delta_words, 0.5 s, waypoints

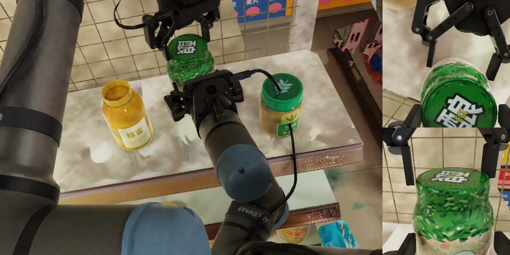R -63 562 552, -26 25 93, 96 0 26, 88. L -74 503 583, 0 100 0, -88 0 -47, 87. Camera 908, -10 79 60, 99 13 0

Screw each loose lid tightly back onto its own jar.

R right 3 up 9 near 33 tipnear 1 ccw 4 L left 73 up 44 near 123 tipaway 9 cw 2 tipleft 4 open 1
